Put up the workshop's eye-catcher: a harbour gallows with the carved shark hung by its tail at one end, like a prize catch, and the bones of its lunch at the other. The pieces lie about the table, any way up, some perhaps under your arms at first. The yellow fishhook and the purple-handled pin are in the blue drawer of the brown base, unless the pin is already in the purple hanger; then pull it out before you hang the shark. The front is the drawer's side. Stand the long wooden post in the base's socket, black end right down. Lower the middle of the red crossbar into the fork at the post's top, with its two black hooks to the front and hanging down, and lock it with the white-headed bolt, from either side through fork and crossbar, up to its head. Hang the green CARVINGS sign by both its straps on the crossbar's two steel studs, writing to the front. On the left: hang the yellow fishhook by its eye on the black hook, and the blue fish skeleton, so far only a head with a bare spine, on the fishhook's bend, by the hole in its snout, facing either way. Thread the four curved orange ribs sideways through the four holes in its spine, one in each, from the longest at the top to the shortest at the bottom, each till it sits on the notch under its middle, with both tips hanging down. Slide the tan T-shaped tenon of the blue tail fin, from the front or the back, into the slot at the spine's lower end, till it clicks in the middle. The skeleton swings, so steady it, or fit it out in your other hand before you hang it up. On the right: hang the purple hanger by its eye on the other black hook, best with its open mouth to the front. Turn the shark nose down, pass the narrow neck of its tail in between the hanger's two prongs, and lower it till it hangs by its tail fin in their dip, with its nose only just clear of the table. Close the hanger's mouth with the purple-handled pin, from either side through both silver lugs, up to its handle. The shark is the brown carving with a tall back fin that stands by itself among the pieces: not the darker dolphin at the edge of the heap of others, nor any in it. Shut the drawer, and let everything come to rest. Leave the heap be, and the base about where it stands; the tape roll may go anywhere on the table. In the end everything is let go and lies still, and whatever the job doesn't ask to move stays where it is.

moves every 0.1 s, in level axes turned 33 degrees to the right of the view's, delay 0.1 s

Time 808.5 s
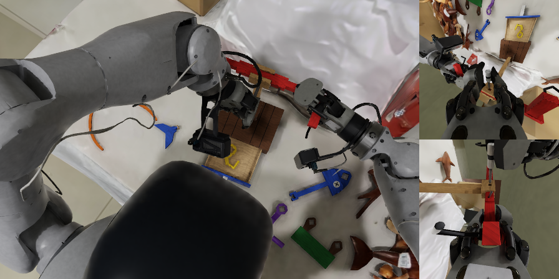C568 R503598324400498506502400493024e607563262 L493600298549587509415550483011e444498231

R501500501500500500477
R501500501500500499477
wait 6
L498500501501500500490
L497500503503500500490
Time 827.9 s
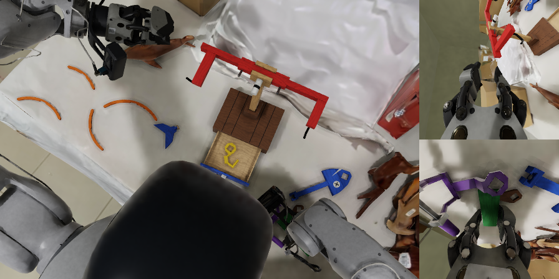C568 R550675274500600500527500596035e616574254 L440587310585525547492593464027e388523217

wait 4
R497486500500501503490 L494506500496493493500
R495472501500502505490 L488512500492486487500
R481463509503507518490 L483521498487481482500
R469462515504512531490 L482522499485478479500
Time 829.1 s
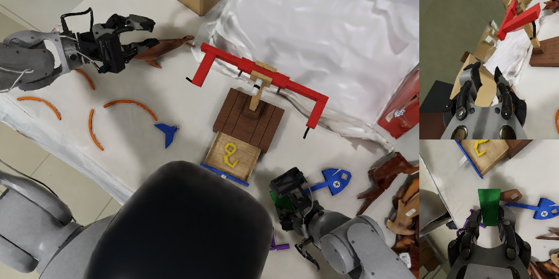C568 R531652281444582513544517588035e630573236 L429599311561511579554567449027e381531210

R461464503501516538490 L487524494481479475500
R459464499501516537490 L490523493481480474500e493512488
R456463494501515537490 L492522492480480473500e495510488
R454463490501514537490 L495518492480481472500
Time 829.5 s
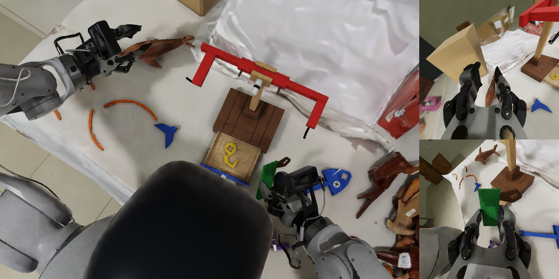C568 R514635285414538534549540578035e632580229 L422609309538517591588526459027e379535206

R451463488501513537490 L499517491480484472500
R450463487501513537490 L501516490481485472500
R454469488500511533490e459561523 L503515489481486471500
R459473489500508529490e454562514 L506514488480487470500
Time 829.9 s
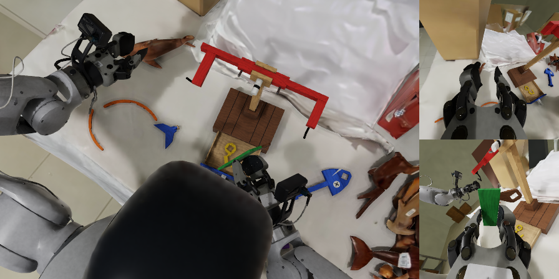C568 R496618283417489554538560570035e622595238 L421617305524532592596476483027e378536203

R468478493500508524490 L507512488481489470500
R473481493501506519490 L509510487482490470500
R484489495500503511490 L513508485482491469500
R494497498500500503490 L517506484483493468500
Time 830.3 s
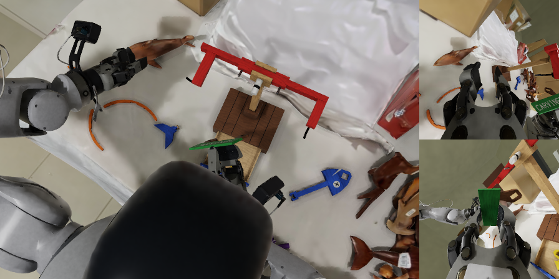C568 R485609281430464562525569568035e607613243 L424622300528546584575434511027e379534200

L520504483484495467500
L522503483485496466500
L523502482486497466500
L526501481487498465500
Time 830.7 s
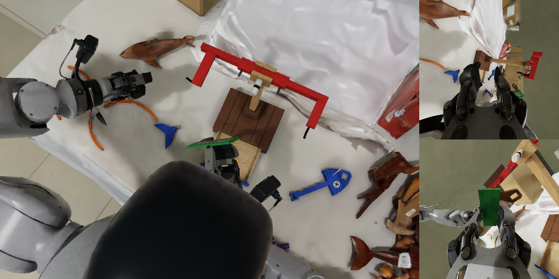C568 R484609280430464562524569568035e605614243 L434623292546546576533412534027e379534199

L530499480489499464500
L532498479490499463500
L534498477490500463500
L536498476490501463500
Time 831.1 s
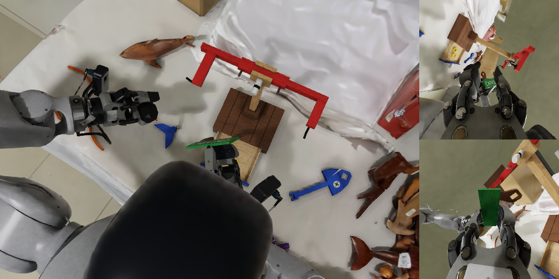C568 R484609281430463562524569568035e605614243 L447621284566527570484414548027e376543200

L537497477491501463500
L536496478492501463500
L531497480493501468500
L526499483493500473500
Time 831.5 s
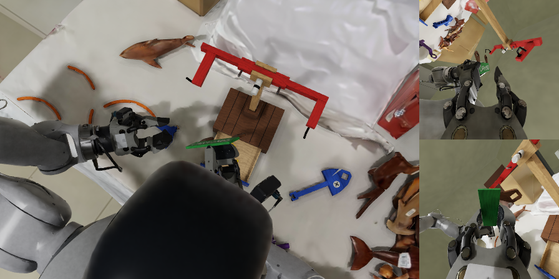C568 R484609281430463562524569568035e605614243 L462619275574497567445440558027e373560202

L521499486494500479500
L518499488496501482500
L510500494498500490500
L504502498499500497500
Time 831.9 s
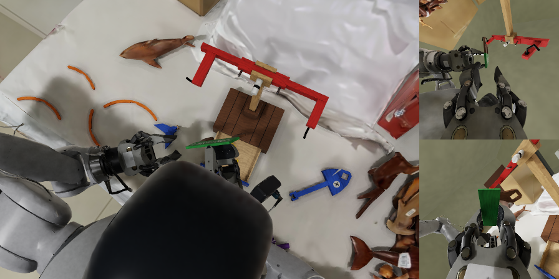C568 R484609281430463562524569568035e605614243 L469618270571480568431462561027e373575203

hold
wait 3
L508498505
L515496511499501500500
L517492515
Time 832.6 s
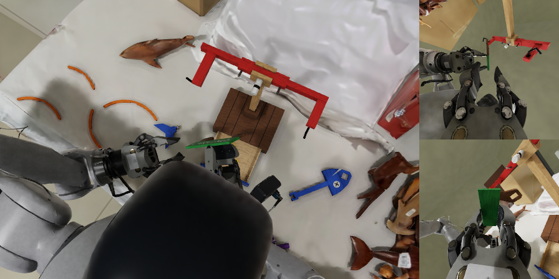C568 R484609281430463562524569568035e605614243 L472619271571481568430464562027e374578203

L517491515500500499500
L514493511
L510494508
L505497504501501499473
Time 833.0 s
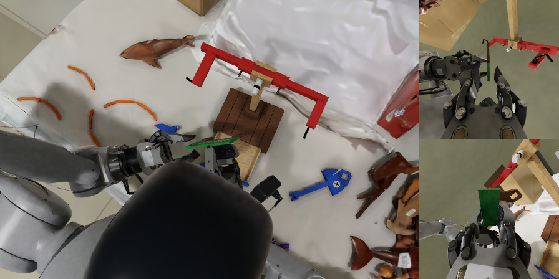C568 R484609281430463562524569568035e605614243 L478617276571481568430465562027e375582205

L502497502501501500473
L500499501500500500486
hold
hold
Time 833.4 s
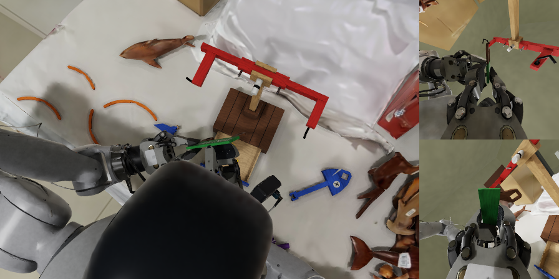C568 R484609281430463562524569568035e605614243 L478616277571480568431465563005e375583205

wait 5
R500500499500500500514
R500500499500500500512
R500500500499500500510
hold
hold
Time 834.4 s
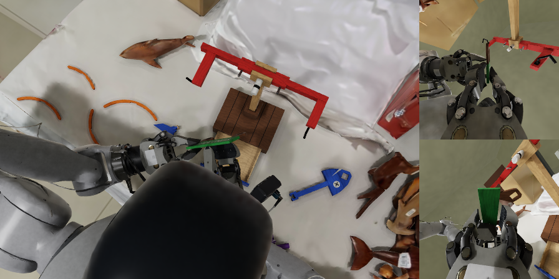C568 R484608281430463562524569568045e606614242 L479616277571480568431465563005e375583205

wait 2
R512507489
R523513479
R526517476 L500498503505500510496
R524516479 L500496505511501520496
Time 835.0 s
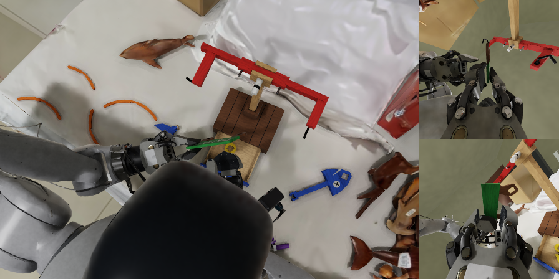C568 R489611275430463562524569568046e609613239 L479616277572482567432462563005e375582205

R514510488 L500491508516501525496
R504505496 L500490509519500528496
L499490509524498528496
L499491509527498528496
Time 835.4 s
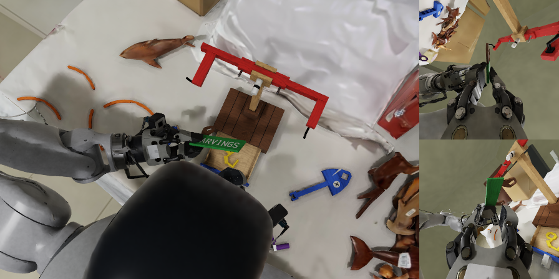C568 R494614271430464562525569568046e613611236 L478614280576495564454426549005e373574205

L499494509529497525496
L499495508532497521496
L498499507534497517496
L497501506535498515496
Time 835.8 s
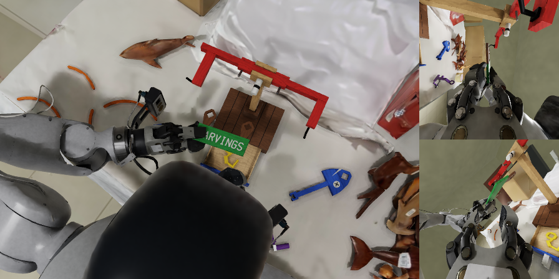C568 R494614271430464562525569568046e613612236 L478612283576492565485401505005e374575206

L497505505536498511496
L497505505537498509496
L497508505537499508496
L497507505537499508496
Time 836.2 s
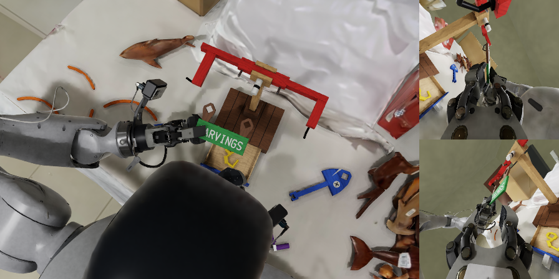C568 R494614271430464562524569568046e613612236 L477612285577470556501413451005e377587208

L496508506537498508496e520542499
L496506506538498508496e523542500
L496504513537498507496
L499501517536498507496
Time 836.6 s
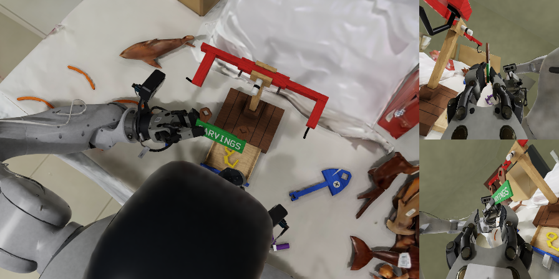C568 R494614271430464562524569568046e613612236 L476614286582454533510454412005e384602210

L504491531522498504496
L508483542507499501496e512504534
L509481538e507496534
L510486531
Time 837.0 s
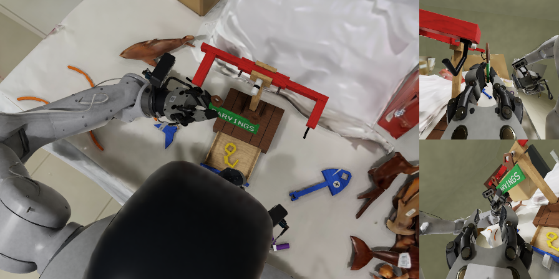C568 R494614271430464562524569568046e613612236 L478610298584451522513479403005e392610219

L509490524
L507491520
L504495511e501494514
L502498503e498493508
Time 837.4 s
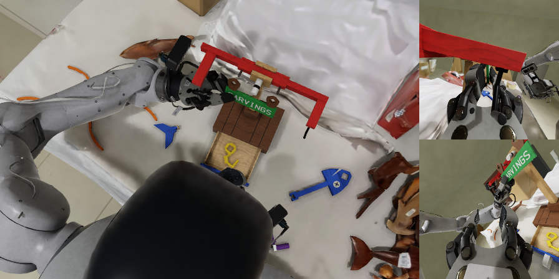C568 R494614271430464562524569568046e613612236 L480606307584451522513480403005e395610227

L501502500
hold
hold
hold
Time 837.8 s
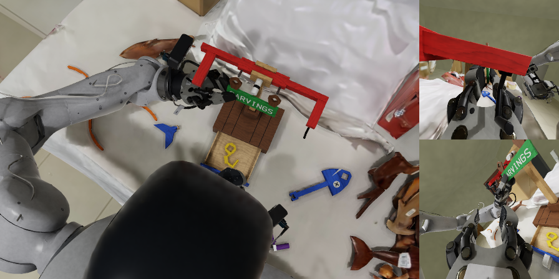C568 R494614271430464562524569568046e613612236 L481606308584451522513480403005e394608229

hold
L500502503499499500496
L500503505
L500504507
L499503509e501494512
L499502509e500491514
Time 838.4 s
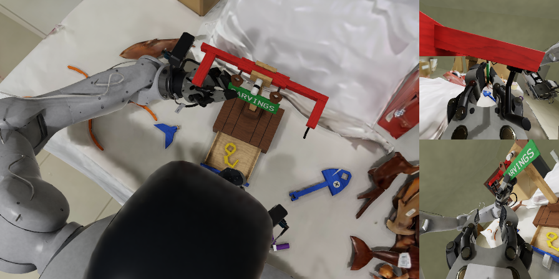C568 R494614271430464562524570568046e613612236 L480607310584451523514479403005e395608230

L500503508
L500504506
L501504503
L501503501e499495506
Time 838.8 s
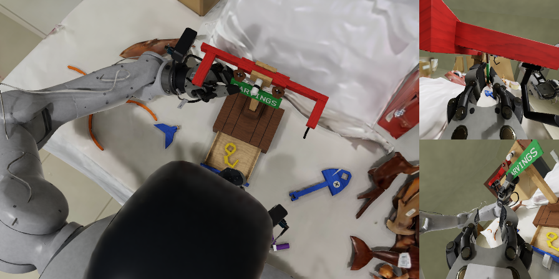C568 R494614271430464562524570568046e613612236 L480608313584451523514479403005e396607234

Le498494505
hold
hold
hold
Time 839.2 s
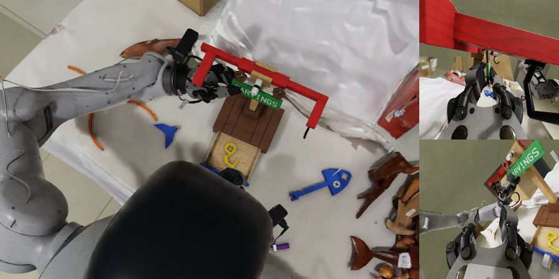C568 R494614271430464562524570568046e614611235 L480609313584451522514479403005e396606235

R517504497 L499500500499500500523
R533508494499501499500 L499500500499500500523
R547515493498502496500 L491505497500500500517
R554516490498501496500 L482511494
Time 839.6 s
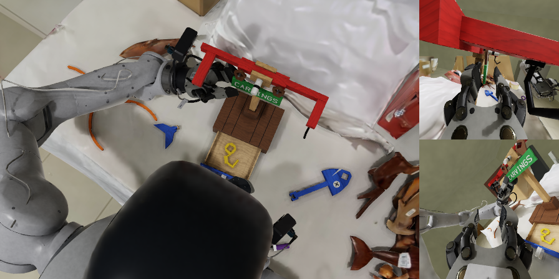C568 R502615269430464562524570567046e619607231 L479609313584451523514478403025e395605234

R560518490498502496500 L481517482e489491493
R561519491498502495500e530461460 L485518471e485489488
R553517492498502495500e522466465 L498516460
R547516494498502495500 L506512457
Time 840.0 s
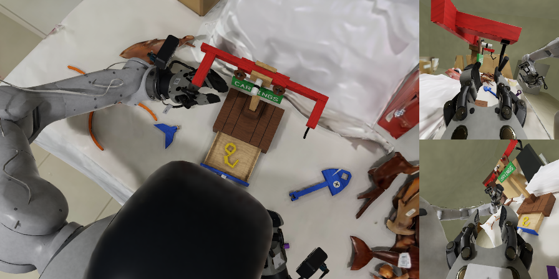C568 R525621264429468563526571566046e631593219 L473614305584451524515479403026e391602231

R538512495498501496500 L512519449500503506500
R533512496498502497500 L514527444501505511500
R519507498 L523534446502507519500
R507505499 L533539450503509525500
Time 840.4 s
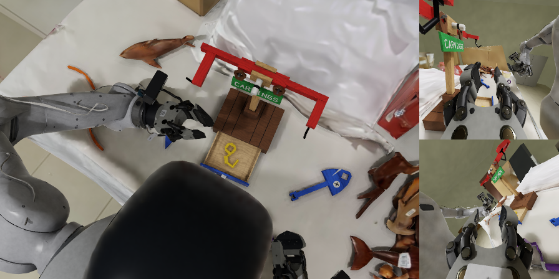C568 R538625262429471565529571564046e635584212 L478624285590462519513483402026e385599223

R502501500 L545537463504510528500
L554536474504511531500
L557530480505512530500
L558528481506512529500
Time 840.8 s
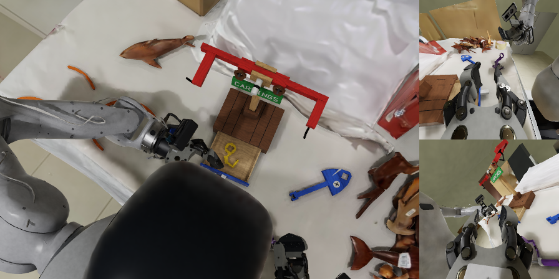C568 R539625262429472565530571563046e636584211 L497642271600506504505492400026e384597223

L551524483505510524500
L545519484504509520500e524520523
L536517487503507517500e524518520
L531511490503506513500
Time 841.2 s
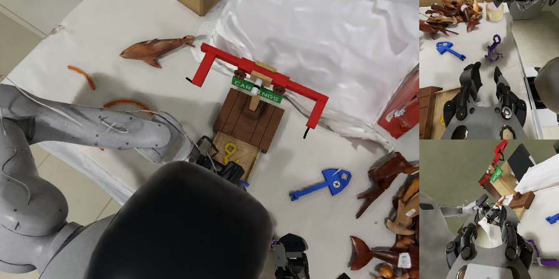C568 R540625262429472565530571563046e636583211 L515654265591542493494498400026e392602232

L517505494502504507500
L507498497
hold
hold
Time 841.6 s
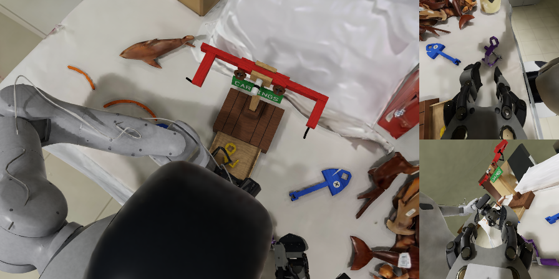C568 R540625262429472565530571563046e636582210 L521656263586549490489499401026e398605238

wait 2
R515492503500500499500 L504500500503507506509
R530484506 L508500500506515513509
R542477510500501498500 L513496504510520516505
R546475510500501497500 L514497506511523519500
R541479509500501497500 L516496506512525520500
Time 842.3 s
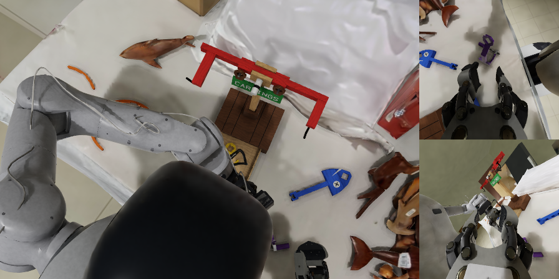C568 R552619264429474565530572562046e637572203 L524657263570567477467503406034e407602249

R532483507501501497500 L516496507512526520500
R517491504 L514497506511522518500
R506497503 L512498506510518516500
L509499503507515513500e543465522
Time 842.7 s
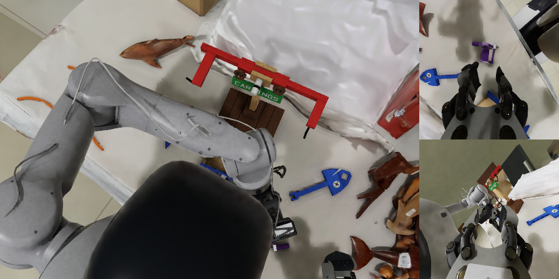C568 R562614266428476565532571562046e637561196 L529656264539587470436502423034e427592265

L508499504506513511500e539466517
L502500505504508507500
L501500502502502502500
hold
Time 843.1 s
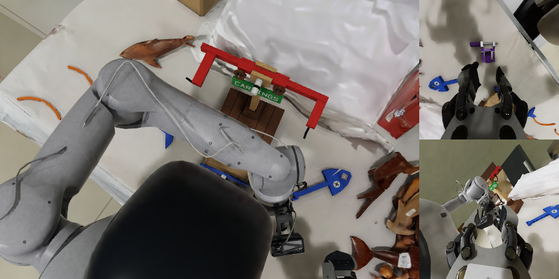C568 R562614266428475565533571562046e637561196 L531656265524593471425499434034e440583271

hold
hold
hold
L502511498
L504521495500498501500
